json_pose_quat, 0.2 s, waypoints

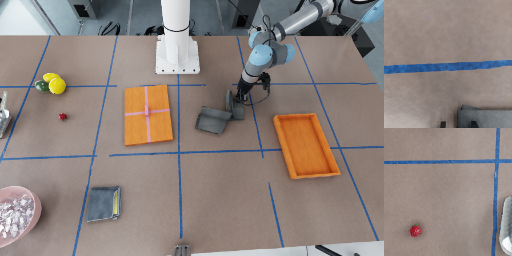R 438 -711 219, -5 12 -99, -2 -99 -12, 88. L 310 324 19, 0 0 -100, 100 -6 0, 32. Camera 848 4 825, -42 6 -91, 5 100 4
{"right": {"position": [0.438, -0.711, 0.219], "rotation": [0.060, -0.998, 0.009, 0.025], "gripper": 0.088}, "left": {"position": [0.310, 0.324, 0.019], "rotation": [0.001, 0.730, 0.684, -0.002], "gripper": 0.032}}

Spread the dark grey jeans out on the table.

{"left": {"position": [0.310, 0.325, 0.023], "rotation": [-0.001, 0.730, 0.684, -0.002]}}
